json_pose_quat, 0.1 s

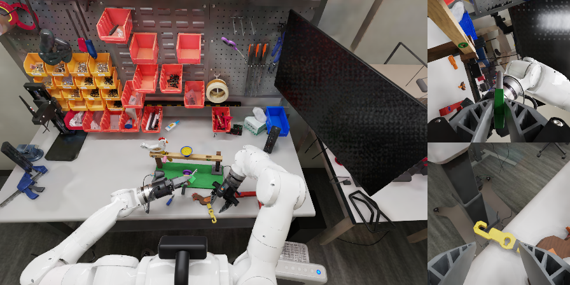R 323 -106 55, -43 42 -79, 70 72 0, 47. L 388 18 198, 37 -93 9, -33 -4 94, 10. Camera -81 -61 1046, 62 -2 -78, 0 -100 3
{"right": {"position": [0.323, -0.106, 0.055], "rotation": [0.296, -0.355, -0.878, -0.122], "gripper": 0.047}, "left": {"position": [0.388, 0.018, 0.198], "rotation": [0.694, 0.674, 0.016, 0.254], "gripper": 0.010}}

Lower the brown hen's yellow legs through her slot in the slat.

{"right": {"position": [0.351, -0.101, 0.052], "rotation": [0.315, -0.400, -0.847, -0.151], "gripper": 0.048}, "left": {"gripper": 0.000}}
